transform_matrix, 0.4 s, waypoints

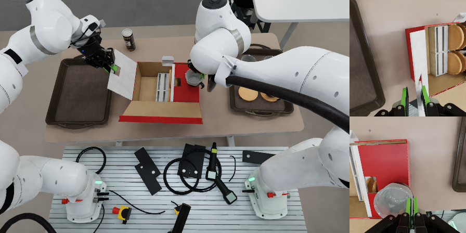R 378 -135 203, 0 0 -100, -8 -100 0, 6. L 418 238 220, -10 -39 -92, -7 -92 39, 25. Camera -151 -9 959, 42 0 -91, -4 -100 -1
right matrix: 0.996 -0.084 -0.004 0.378 -0.084 -0.996 -0.004 -0.135 -0.003 0.004 -1.000 0.203; gripper: 0.006
left matrix: 0.993 -0.067 -0.096 0.418 -0.099 -0.917 -0.386 0.238 -0.062 0.393 -0.918 0.220; gripper: 0.025

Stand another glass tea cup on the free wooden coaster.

right matrix: 0.997 -0.082 -0.001 0.388 -0.082 -0.997 0.001 -0.288 -0.001 -0.001 -1.000 0.167; gripper: 0.000
left matrix: 0.993 -0.068 -0.096 0.418 -0.100 -0.917 -0.386 0.238 -0.062 0.393 -0.917 0.220
